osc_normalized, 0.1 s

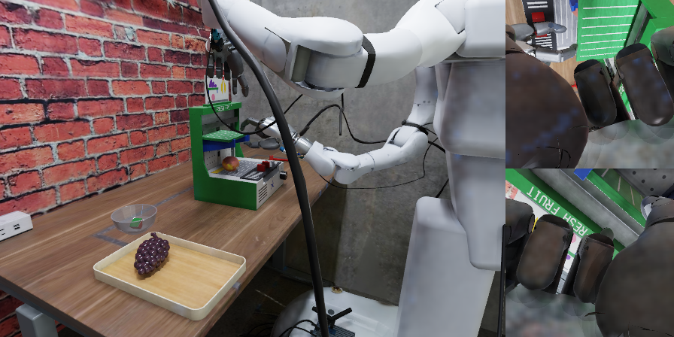R 548 68 230, 96 7 -29, -29 9 -95, 37, tips -21 -133 248, -19 -179 249, -3 -137 150, 18 -140 143, 34 -152 127. L 504 192 381, -7 -12 -99, 80 -60 1, 73, tips -55 125 240, -56 210 239, -19 146 142, 0 150 131, 19 159 122. Camera 42 970 418, 45 -85 -28, -88 -47 0

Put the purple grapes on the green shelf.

[-0.001, 0.002, 0.002, 0.000, 0.000, 0.000, 0.15, 0.000, 0.000, 0.000, 0.000, 0.000, 0.000, 0.000, 0.000, 0.000, 0.000, 0.000, 0.000, 0.000, 0.000, 0.000, 0.000, 0.000, 0.000, 0.000, 0.000, 0.000, -0.59, 0.000, 0.000, 0.000, 0.000, 0.000, 0.000, 0.000, 0.000, 0.000, 0.000, 0.000, 0.000, 0.000, 0.000, 0.000]
